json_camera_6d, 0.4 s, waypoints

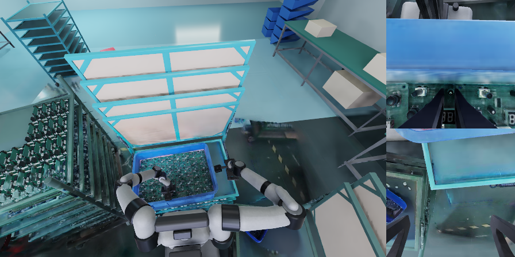R 243 295 1041, 3 59 81, -7 -80 59, 89. L -165 509 1132, 10 95 30, -99 13 -9, 11. Camera 1218, -2 -62 -79
{"right": {"position": [0.243, 0.295, 1.041], "rotation": [-0.997, 0.077, -0.014, -0.071, -0.804, 0.590], "gripper": 0.089}, "left": {"position": [-0.165, 0.509, 1.132], "rotation": [0.119, 0.289, -0.950, -0.988, 0.126, -0.086], "gripper": 0.011}}

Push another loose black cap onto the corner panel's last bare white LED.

{"right": {"position": [0.243, 0.295, 1.041], "rotation": [-0.997, 0.078, -0.014, -0.071, -0.804, 0.591], "gripper": 0.089}, "left": {"position": [-0.165, 0.489, 1.114], "rotation": [0.172, 0.290, -0.941, -0.978, 0.166, -0.128], "gripper": 0.011}}
